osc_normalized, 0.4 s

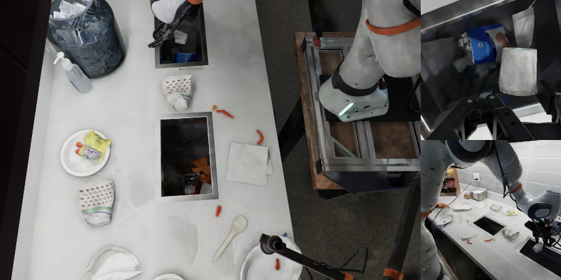R 557 -229 48, -1 -4 -100, 25 97 -4, 48. Camera 431 499 904, 0 -36 -93, -100 0 0

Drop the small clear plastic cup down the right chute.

[0.000, -0.007, 0.000, -0.005, 0.000, -0.002, -0.58]
